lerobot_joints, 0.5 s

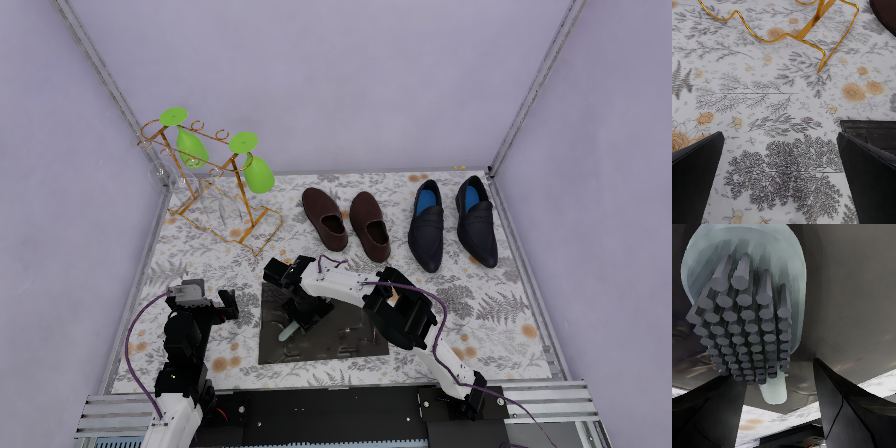R joints 58 132 102 -61 0 106, 206 87 16, 0 -2 -100, -74 -67 2, 50. L joints -2 24 2 9 -2 -6, 259 301 112, 98 1 -20, 3 -100 8, 91. Camera -123 -7 973, 56 -1 -83, -2 -100 0
{"right_j1.pos": 57.8, "right_j2.pos": 131.5, "right_j3.pos": 101.7, "right_j4.pos": -61.2, "right_j5.pos": 0.0, "right_j6.pos": 105.8, "right_grip.pos": 56, "left_j1.pos": -1.8, "left_j2.pos": 23.6, "left_j3.pos": 2.4, "left_j4.pos": 9.2, "left_j5.pos": -1.9, "left_j6.pos": -6.2, "left_grip.pos": 100}

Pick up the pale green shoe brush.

{"right_j1.pos": 57.8, "right_j2.pos": 131.0, "right_j3.pos": 101.6, "right_j4.pos": -58.5, "right_j5.pos": 1.4, "right_j6.pos": 105.4, "right_grip.pos": 0, "left_j1.pos": -1.8, "left_j2.pos": 23.6, "left_j3.pos": 2.4, "left_j4.pos": 9.2, "left_j5.pos": -1.9, "left_j6.pos": -6.2, "left_grip.pos": 100}
